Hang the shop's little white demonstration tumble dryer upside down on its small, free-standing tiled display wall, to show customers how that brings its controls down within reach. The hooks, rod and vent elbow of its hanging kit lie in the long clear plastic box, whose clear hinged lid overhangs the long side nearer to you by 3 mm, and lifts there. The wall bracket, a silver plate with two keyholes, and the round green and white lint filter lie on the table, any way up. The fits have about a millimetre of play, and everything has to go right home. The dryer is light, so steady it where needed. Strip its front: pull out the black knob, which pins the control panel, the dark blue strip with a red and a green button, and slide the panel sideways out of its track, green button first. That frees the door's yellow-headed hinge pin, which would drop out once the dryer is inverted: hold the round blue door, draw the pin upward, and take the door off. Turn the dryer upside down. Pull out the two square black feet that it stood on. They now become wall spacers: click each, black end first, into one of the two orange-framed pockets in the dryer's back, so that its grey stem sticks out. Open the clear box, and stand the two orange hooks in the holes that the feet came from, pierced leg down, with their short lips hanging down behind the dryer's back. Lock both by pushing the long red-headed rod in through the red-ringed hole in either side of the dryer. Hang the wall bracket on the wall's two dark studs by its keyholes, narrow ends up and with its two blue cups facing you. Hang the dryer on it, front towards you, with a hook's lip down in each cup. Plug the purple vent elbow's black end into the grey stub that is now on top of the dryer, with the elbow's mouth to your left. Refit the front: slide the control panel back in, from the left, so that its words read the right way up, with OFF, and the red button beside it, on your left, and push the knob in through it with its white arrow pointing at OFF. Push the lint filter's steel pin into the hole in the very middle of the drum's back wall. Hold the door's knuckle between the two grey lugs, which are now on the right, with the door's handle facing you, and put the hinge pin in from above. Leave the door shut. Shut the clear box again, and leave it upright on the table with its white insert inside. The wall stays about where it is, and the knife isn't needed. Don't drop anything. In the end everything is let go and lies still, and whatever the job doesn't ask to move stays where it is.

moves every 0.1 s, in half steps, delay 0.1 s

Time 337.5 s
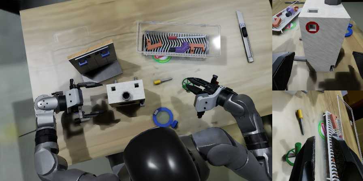C580 R536710292427545552507430571021e579686225 L469711279595528516517499402080e437685230

R535504522513522481500 L490490488502486494500
R535506522515522482500 L492492486504486495500
R535506520516520480500 L499494487504484495500
R535506520518522481500 L500496487504482495500
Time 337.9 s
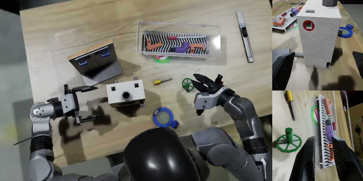C580 R541711296440547564509424564021e577687221 L467710277594526524525498403080e434682224

R536506518518520481500 L503498486505480493500
R536506518520520482500 L505498487507480494500
R534506517520518482500 L505496487507480494500
R534508517521518484500 L502494488506480496500
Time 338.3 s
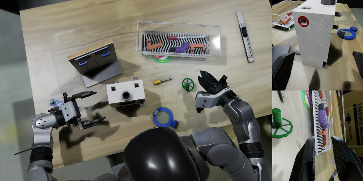C580 R547711299453544576509416554021e574689219 L467711273591523535536498407080e433681218

R532508516520516486500 L502496488506482496500
R529508515520512486500 L504496489506484496500
R526508512518510487500 L502498488504484495500
R522508510515510489500 L502498488503486497500
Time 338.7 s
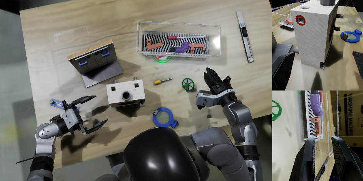C580 R552712302464537585507410543021e571691217 L468711271587520545547499411080e433680212

R520506510514510490500 L502500490503488497500
R518504509514508492500 L502500490503490499500
R517506506514506492500 L502502488503490499500
R517506506513506494500 L500504487503492499500
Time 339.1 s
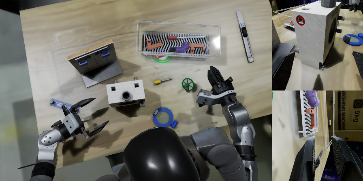C580 R555713304470531590505406534021e568693217 L468710270583517553554499416080e433679209

R515506506510506495500 L502504488503492499500
R513504505510504495500 L502504490500494500500
R509504504508504496500 L502504490500494500500
R509504504508504496500 L502504490
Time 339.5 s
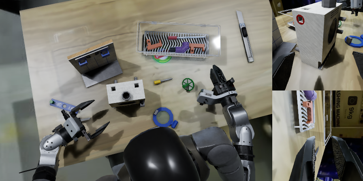C580 R558713305474525593504404527021e567694217 L468711269581515557558499419080e433678207

R509504504508504496500 L502504488500494500500
R511504504508504496500 L502504488
R511504504508504496500 L502504488500494500500
R511504504510504497500 L502504488500494500500
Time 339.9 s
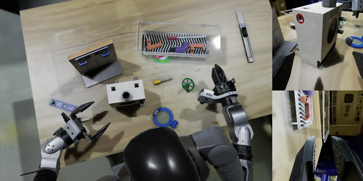C580 R559714306477521595504403522021e566695217 L468711268578515560561499421080e433678205

R511504504510504495500 L502506488500494500500
R511504504510504495500 L502506488500494500500
R511502504508504496500 L502506488500494500500
R509502504508502496500 L502504488
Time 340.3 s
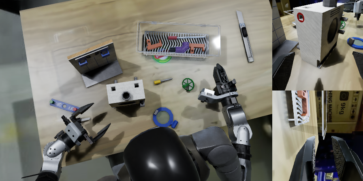C580 R561714306479515597503401516021e565697218 L468711267575514564565498424080e434678204

R506502502 L504502491
R504502501 L503504493
L503506493
L503506493
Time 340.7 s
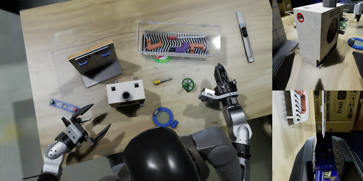C580 R562714307480513597502401514021e565697218 L468711267575513565566499425080e434677203

L503506493
L503506493
L501504492
L503504493
L502504494
L501504496
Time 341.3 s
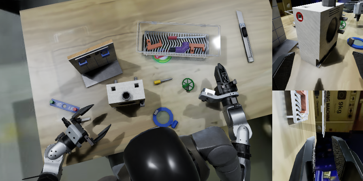C580 R562714307480513597501401513021e565697219 L468711266575514565566499425080e434677203

L501504496
L501502496
L501504496
L501504496
L500504496
L501502496
L500502496
L500504496
R495500513 L501504496
R489500524 L500504496
R489502528 L500504496
R493506519 L500504496
R496506516 L500504496
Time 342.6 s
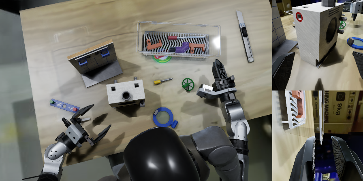C580 R560714311479512597501401512021e565699221 L468711266575514565566499425080e434677203

R497506514 L500504496
R497506514
R498506512
R498506512
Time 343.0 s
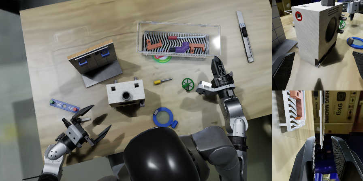C580 R560714313479512597501401513021e565701223 L468711266575514565566498425080e434677203

R495506513
R496504511
R498504506
hold
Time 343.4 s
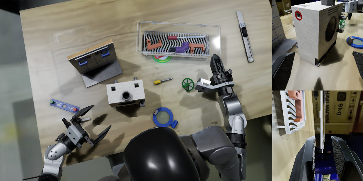C580 R559714315480512597501401513021e565701225 L468712266575514565566498425080e434677203

hold
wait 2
R498494499
R498486499
R497478501497500501500
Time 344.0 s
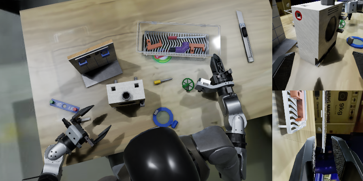C580 R559715315480513597501401514021e565701225 L468712266575514565566498425080e434677203

R502476501
R503474503497502503500
R501472503495502502500
R502476507
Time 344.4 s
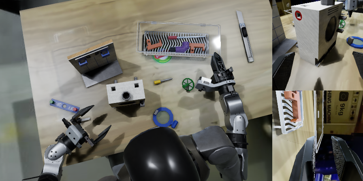C580 R559712316480516597501401517021e566701225 L468712266575514565566498425080e434677203

R501484509
R501492513
R501492515
R503482514495500502500
